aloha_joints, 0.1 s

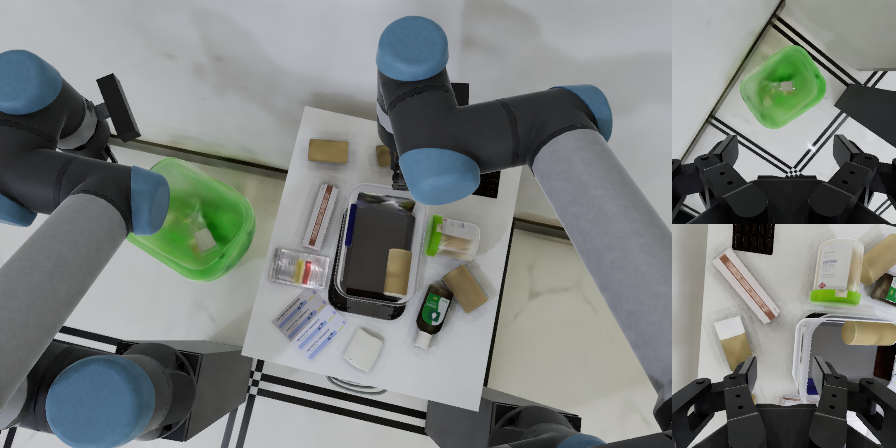R joints -160 -80 110 -111 -92 106, 401 -30 135, -14 -9 -99, -99 -7 14, 50. L joints -183 -96 138 -132 -90 54, 353 427 85, 0 0 -100, -84 -54 0, 85. Camera 125 27 1003, 19 3 -98, 16 -99 0
[-3.192, -1.674, 2.410, -2.305, -1.575, 0.946, 1.00, -2.789, -1.388, 1.918, -1.937, -1.610, 1.853, 0.59]

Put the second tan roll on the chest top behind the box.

[-3.192, -1.674, 2.410, -2.305, -1.575, 0.946, 1.00, -2.781, -1.498, 1.948, -1.827, -1.590, 1.926, 0.59]
